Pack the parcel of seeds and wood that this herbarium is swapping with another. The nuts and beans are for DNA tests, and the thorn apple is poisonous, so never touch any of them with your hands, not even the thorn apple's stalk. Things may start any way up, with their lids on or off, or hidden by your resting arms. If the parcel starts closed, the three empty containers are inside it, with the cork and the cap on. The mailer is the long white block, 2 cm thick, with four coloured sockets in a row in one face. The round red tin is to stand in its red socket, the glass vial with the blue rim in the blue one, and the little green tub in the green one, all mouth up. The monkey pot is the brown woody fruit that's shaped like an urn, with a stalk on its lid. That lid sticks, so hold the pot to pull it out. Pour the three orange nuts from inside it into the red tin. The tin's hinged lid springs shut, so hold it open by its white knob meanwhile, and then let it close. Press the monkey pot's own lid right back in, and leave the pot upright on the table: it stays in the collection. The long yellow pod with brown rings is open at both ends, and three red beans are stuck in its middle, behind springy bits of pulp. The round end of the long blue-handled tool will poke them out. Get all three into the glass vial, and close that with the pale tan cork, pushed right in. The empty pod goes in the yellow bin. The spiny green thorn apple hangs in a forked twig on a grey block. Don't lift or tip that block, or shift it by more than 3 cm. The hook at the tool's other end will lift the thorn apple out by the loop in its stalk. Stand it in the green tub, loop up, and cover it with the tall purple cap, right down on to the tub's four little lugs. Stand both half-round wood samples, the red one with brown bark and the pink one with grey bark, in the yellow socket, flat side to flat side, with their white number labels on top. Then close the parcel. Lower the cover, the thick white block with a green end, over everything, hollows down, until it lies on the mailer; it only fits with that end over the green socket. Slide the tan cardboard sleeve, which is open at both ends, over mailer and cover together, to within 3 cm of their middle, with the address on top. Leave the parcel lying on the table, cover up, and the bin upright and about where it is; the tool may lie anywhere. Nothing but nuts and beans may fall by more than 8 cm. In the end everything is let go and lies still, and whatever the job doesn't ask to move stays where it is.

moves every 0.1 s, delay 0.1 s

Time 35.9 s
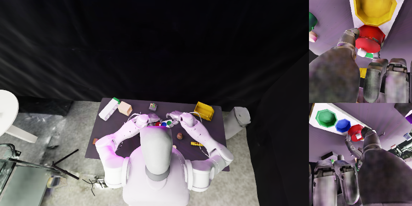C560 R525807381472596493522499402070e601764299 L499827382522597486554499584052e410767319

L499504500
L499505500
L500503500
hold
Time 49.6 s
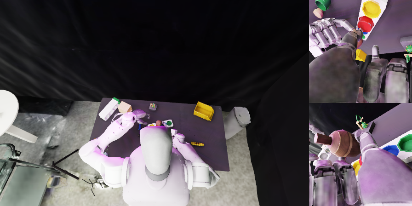C560 R505810379471480593595487527044e582787273 L477803383537592490529498596037e390758307

hold
L504499499501501501500e501499502
L513496497504505503500e503497508
L523491494509510507500e506493516
L532487491513514510500e508488522
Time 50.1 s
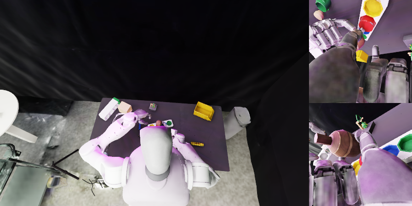C560 R505810379471480593595487527044e582787273 L480802381533594493534495594037e390756309

L536484489516516511500e510484527
L535483487519518513500e511479529
L532484486521519514500e512474529
L526485486521518514500e512471527
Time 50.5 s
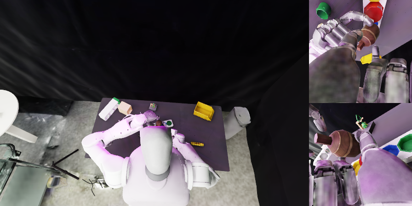C560 R505810379471480593595487527044e582787273 L495796376515598511558482579037e394749320

L519486486521517514500e511469524
L513489488520515513500e510469519
L508491491517513511500e509472515
L504493494513509508500e506478510
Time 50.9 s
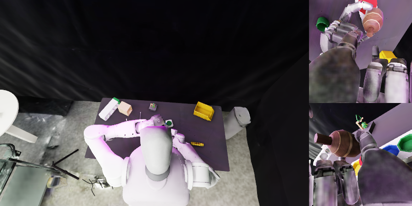C560 R505810379471480593595487527044e582787273 L503791370500592540581476554037e399736330

L502496497508505505500e504487505
L501498499503502502500e501495502
hold
hold
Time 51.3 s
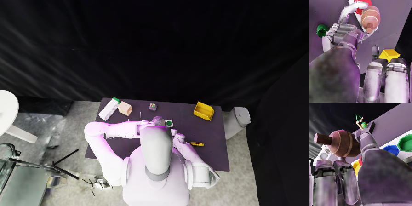C560 R505810379471480593595487527044e582787273 L503789369498589546584476549037e400732332

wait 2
L499509506e501503500
L498527515501500499500e504509501
L497531514e504510501
L498516506e502505500
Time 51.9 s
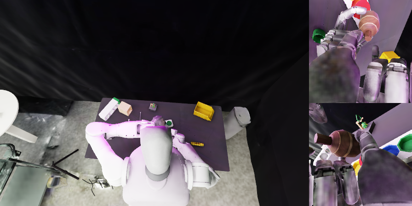C560 R505810379471480593595487527044e582787273 L502796373499588547584475549037e401734332

L500503501
hold
hold
hold
L500500500501501500462
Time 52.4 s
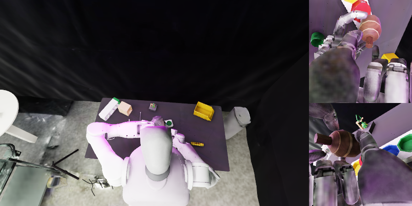C560 R505810379471480593595487527044e582787273 L502799374499589547584475548037e401735332

L500500500501501500462
L500500500500500500493
L500500501500500500494
L500500500500500500494
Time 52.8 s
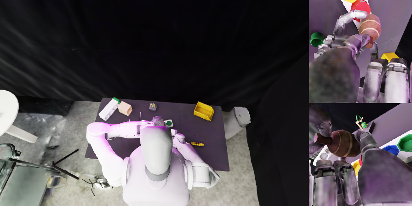C560 R505810379471480593595487527044e582787273 L502799374499588547584475548010e401735332

L500500500500500500494
L500495498
L500490495
L500489494
L500489495e501481504
L500489495e502479505
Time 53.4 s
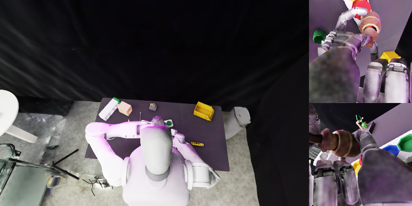C560 R505810379471480593595487527044e582787273 L502795372499588547584475548010e401733332

L501487495
L501493497
L500498500
hold
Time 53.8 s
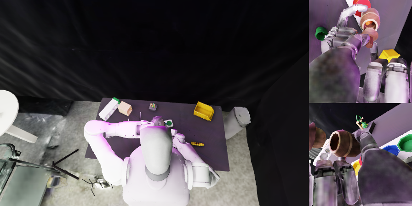C560 R505810379471480593595487527044e583787273 L502792371499588547584475548010e401728333

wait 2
R509500500e505497498
R533499500e520489494
R559495500499501500490e535478491
R573487499e544469489
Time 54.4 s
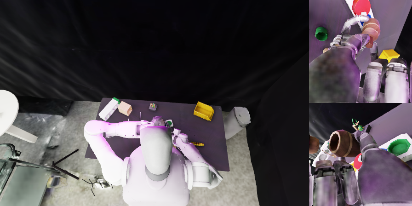C560 R515809379471480594596487526044e588784272 L502792371499588547584475548010e401728333

R570479498e543464490
R555477498501499500490e534467493
R533482498e521477496
R512493498e508491498
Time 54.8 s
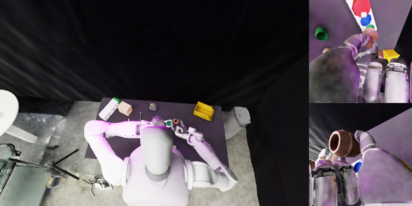C560 R540801379472479594596487526044e603772268 L502792371499588547584475548010e401728333

R502499499
hold
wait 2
L498507498497499500494e499505499
L492527494489496499494e496518495
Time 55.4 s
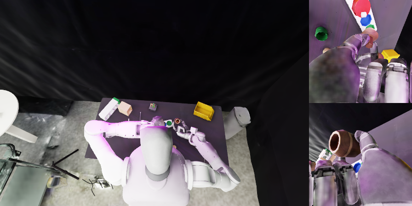C560 R542800379471479594596487526044e605769268 L502792370499589546584475548010e400729332

L484551487479492498494e493532488
L478565479474489497494e490539482
L475567473474489497494e489539478
L477557472477490498494e491531478
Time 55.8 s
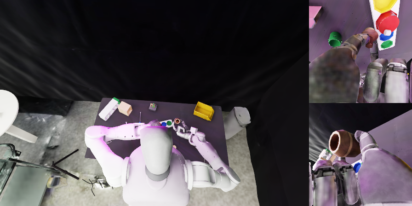C560 R542800379471479594596487526044e605769268 L495814364499598518576489564010e398741327

L484536479485493499494e494519485
L494514491494498499494e497507494
L499503498
hold
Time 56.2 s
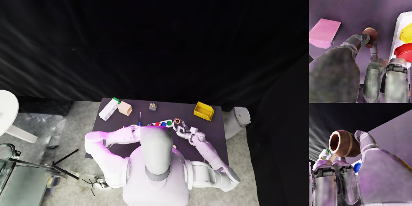C560 R542800379471479594596487526044e605769268 L490826357500600501571499570010e395748322

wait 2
L500501500
L499503500
L499504500
L500504500501500500494
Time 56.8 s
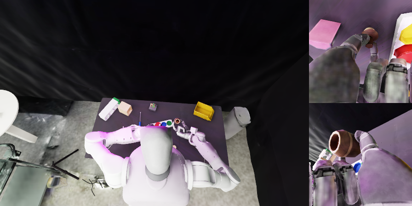C560 R542800379471479594596487526044e605769268 L489827357501600500571499570010e395748322

L500504500
L499504500
L499503500
L500502500
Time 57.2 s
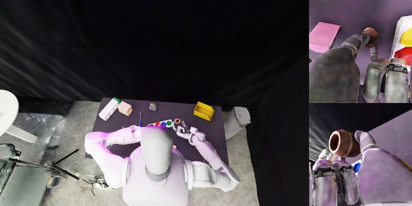C560 R542800379471479594596487526044e605769268 L489829357501600501571499570010e395749322

hold
hold
L500500500
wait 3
L500500500500500500527
L500500500500500500527
L500500500500500500518
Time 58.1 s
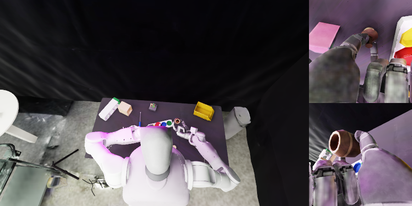C560 R542800379471479594596487526044e605769268 L489829357501600501571499570028e395749322

hold
L500487500
L500474500
L499482502
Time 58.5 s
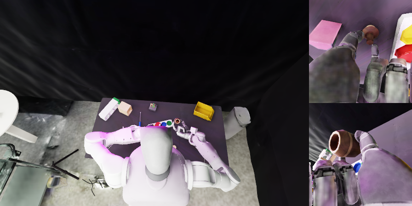C560 R542800379471479594596487526044e605769268 L489825357501600501571499570030e395748321

L499495501
hold
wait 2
L503499504500498499500e502503501
L512495514500494497500e507510502
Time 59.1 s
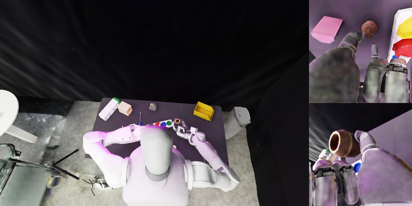C560 R542800379471479594596487526044e605769268 L489822358501600501571498571030e394747321

L521491525499489494500e514518502
L527488531497484492500e518525501
L526487534495481491500e521529499
L522488533493480490500e522530496
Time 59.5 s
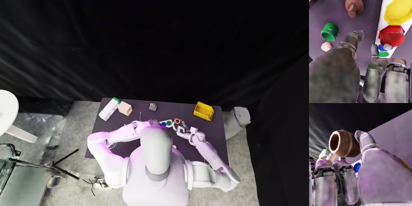C560 R542800379471479594596487526044e605769268 L499817372512599499552495585030e401756321

L516492528492481490500e520527494
L510496520492484492500e516521494
L505499511495490495500e510513495
L502500504498497498500e504505498
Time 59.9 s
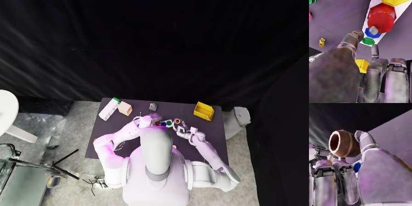C560 R542800379471479594596487526044e605769268 L503815380523597494532498595031e407765320

hold
hold
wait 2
L500508501e501502499
L500525501e504506498
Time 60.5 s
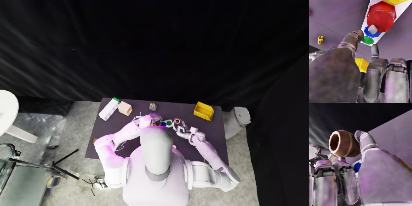C560 R542800379471479594596487526044e605769268 L503815381524597493531499595031e408766319

L499529500e505506497
L500514499e502503498
L500502500
hold
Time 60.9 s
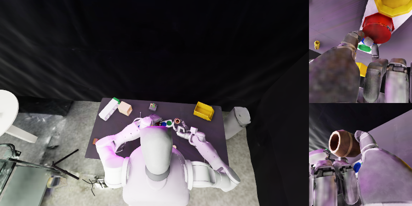C560 R542800379471479594596487526044e605769268 L503823381525597493531499595031e410768319

hold
hold
L500500500500500500475
L500500500500500500475
L500500500500500500494
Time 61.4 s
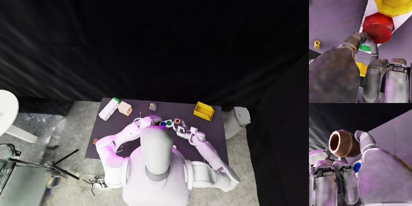C560 R542800379471479594596487526044e605769268 L503823381525597493531499595015e410768319

hold
hold
hold
L499496500499500496500
L497492501498500492500
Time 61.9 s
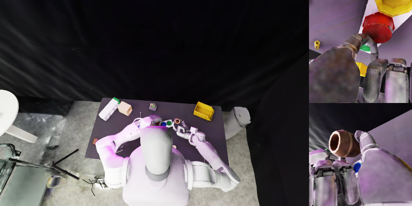C560 R542800379471479594596487526044e605769268 L503823381526596493531499595012e409767319

L495491502497500491500
L494491502496500490500
L493492502496500490500
L492493502497500490500
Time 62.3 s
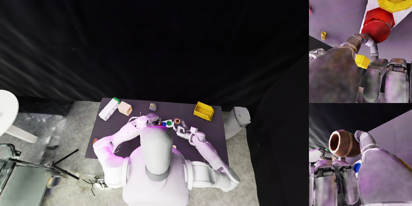C560 R542800379471479594596487526044e605769268 L502819382539591488531499595012e406767316

L491494503497500490500
L490495504496499490500
L490495503496499489500
L490497503497500490500
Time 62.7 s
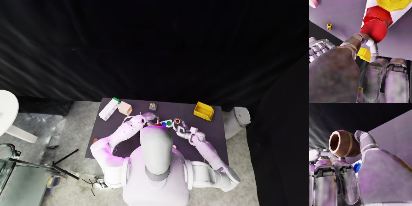C560 R542800379471479594596487526044e605769268 L498816383553583484531499595012e403767314

L494499502498500495500
L495499502498500495500
L493499503497500493500
L493499503498500493500
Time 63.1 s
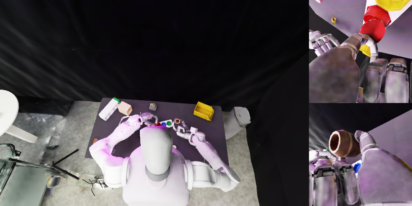C560 R542800379471479594596487526044e605769268 L495816384561577481531499595012e401767312

L494499502498500494500
L494501502498499494500
L494501502498499494500
L495501501498500495500
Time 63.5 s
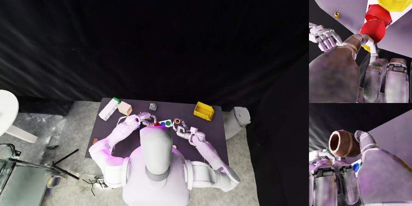C560 R542800379471479594596487526044e605769268 L492816384568570479530499595012e401767311

L496501502499500497500
L497501502
L497501501499500498500
L496501501
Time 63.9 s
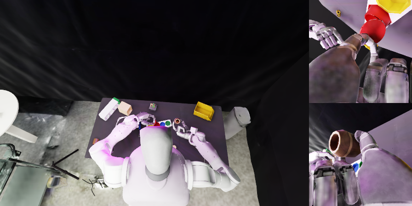C560 R542800379471479594596487526044e605769268 L491816385571567478531499595012e401768311

L496502501499500498500
L497502501
L498502501
L497503501
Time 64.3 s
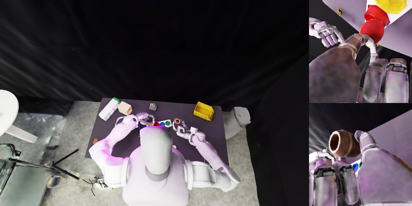C560 R542800379471479594596487526044e605769268 L489816385573565477531499595012e401768311

L496504502
L496504502
L496505501
L496505500
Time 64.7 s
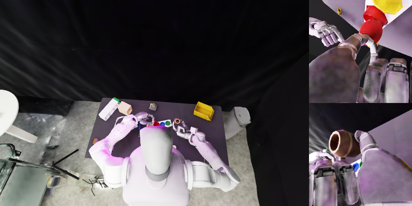C560 R542800379471479594596487526044e605769268 L488816386573565478531498595012e401768311

L498504500
L499504499
L499504499
L499503499
L499503499
L499503498
L499503498
L500503499
L500503499
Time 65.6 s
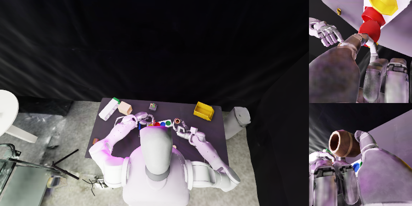C560 R542800379471479594596487526044e605769268 L488817387573565478531498595012e401768311

L499503499
L499503499
L500502499
hold
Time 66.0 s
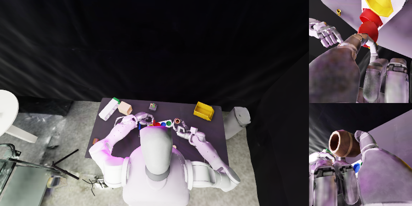C560 R542800379471479594596487526044e605769268 L487818386572565478531499595012e401768311

hold
hold
hold
R496500501500499499490e500500503
R487502502501496497490e499502509
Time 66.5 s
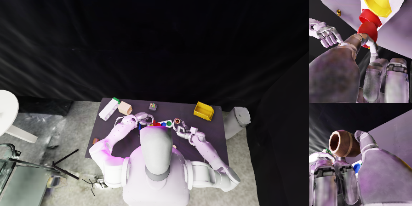C560 R541800379471479593595487527044e605770269 L487818386572565477531499595012e401768311

R476505504502492493490e497504517
R466506506503489490490e495505525
R460507508505487487490e494504531
R456508508507485484490e493501537
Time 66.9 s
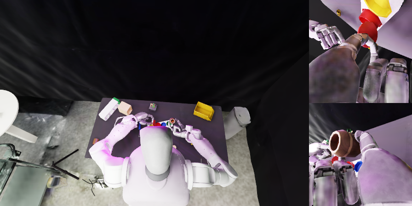C560 R530802381457480588589475538044e603771277 L487818386572565477531499595012e401768311

R455509508508484481490e493497542
R459510509509483479490e492493544
R466510510511483477490e492488544
R473510511512485475490e492484542
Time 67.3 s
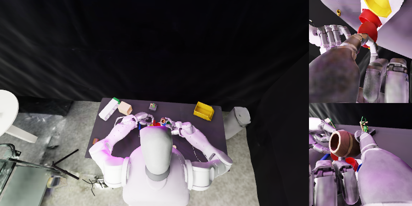C560 R512806384432486572566446552044e600769294 L487818386572565477531499595012e401768311

R483510513512487475490e493481538
R491508514511489478490e494480532
R497506514510491481490e495482526
R500503512508494485490e496485519
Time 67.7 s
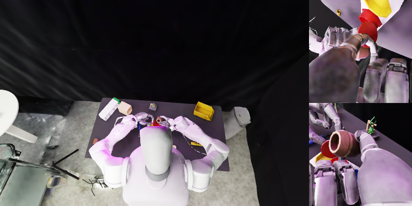C560 R506810390417502556532419550044e597762308 L487818386572565477531499595012e401768311

R501501507505496491490e498491511
R501501503502498496490e499497504
hold
hold
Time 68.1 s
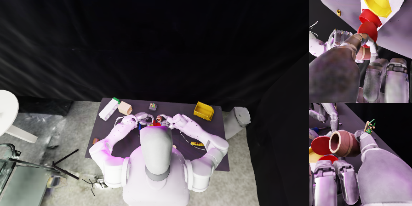C560 R506811392415508552520413546044e596758313 L487818386572565477531499595012e401768311

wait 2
R501502499506502495490
R502504498511503491490
R502505497513502491490
R501504498514501492490
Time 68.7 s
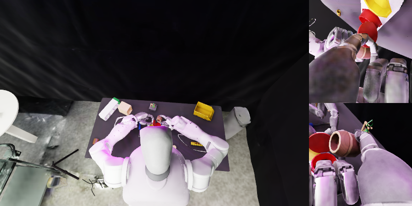C560 R506811392417509556514407535044e597759311 L487818386572565477531499595012e401768311

R500505498515501493490
R499505498515500493490e501501498
R499505497515500494490e501500499
R500503498515500494490
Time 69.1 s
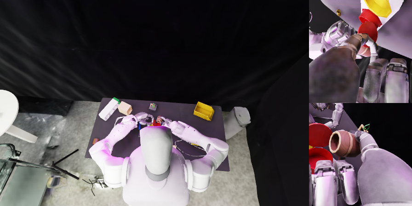C560 R506813391419505558504401514044e597761310 L487818386572565477531499595012e401768311

R500503497509500496490
R499502498509500497490
R499502498512500495490
R499502498509500496490
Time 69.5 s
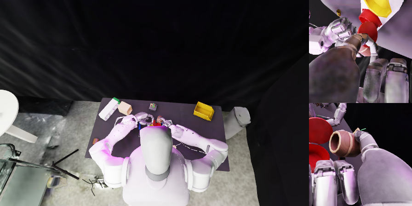C560 R506814390419500558497400496044e597762309 L487818386572565477531499595012e401768311

R498501498510500496490
R498502497514500494490
R499502497508500497490
R499501497508501496490
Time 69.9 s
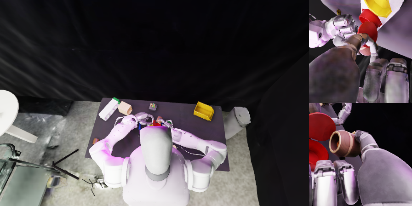C560 R505814389419497558490403480044e596764308 L487818386572565477531499595012e401768311

R499500497512502492490
R498501497507501494490
R498500498506501493490
R499499497509503489490
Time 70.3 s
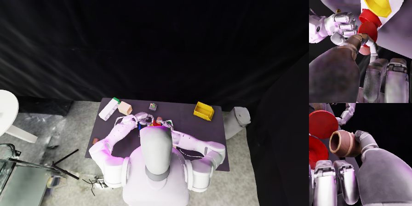C560 R505814388419497559481407468044e594766307 L487818386572565477531499595012e401768311

R498499496510504487490
R497499496509504487490
R498499497505502493490e494513491
Re498510490
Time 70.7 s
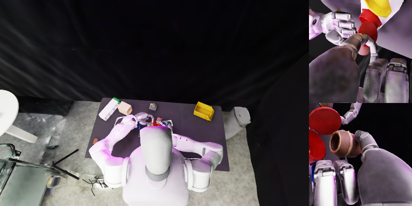C560 R504814387422502563464417458044e592769307 L487818386572565477531499595012e401768311

hold
hold
hold
hold
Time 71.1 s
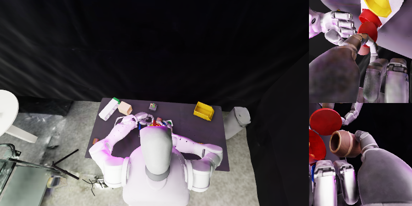C560 R504814386423502563463417458044e591771305 L487818386572565477531499595012e401768311

hold
hold
hold
hold
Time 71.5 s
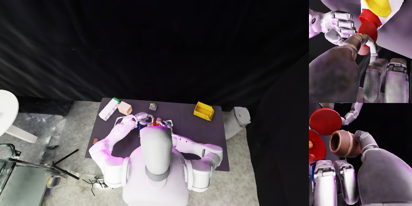C560 R504814386423502563463417458044e591771305 L487818386572565477531499595012e401768311

hold
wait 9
R501501501498501502490e500500499
R506502502493503506490e503500497
R511503502487505512490e506499493
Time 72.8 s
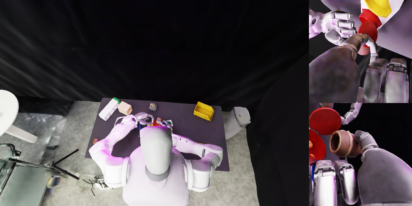C560 R505814387423502564465415461044e592771304 L487818386572565477531499595012e401768311

R514502501482507518490e509498490
R515498500479508523490e511498488
R514493499478508526490e512497486
R511487498479508529490e513496486
